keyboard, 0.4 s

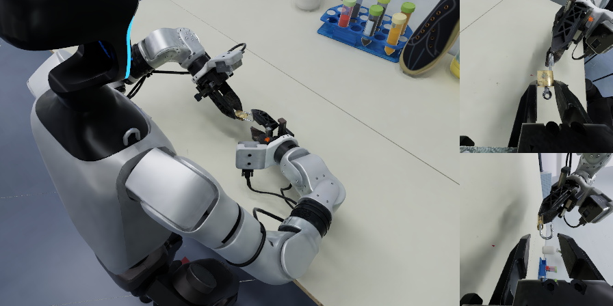R 50 574 523, -48 19 86, 2 -97 23, 38. L 11 582 560, 62 56 -55, -51 -25 -82, 23. Camera 669, 0 79 61, 100 0 0

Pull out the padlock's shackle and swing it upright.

R> d18 r2 s10 L> a40 f14 w22 i3 q17 j2 x23
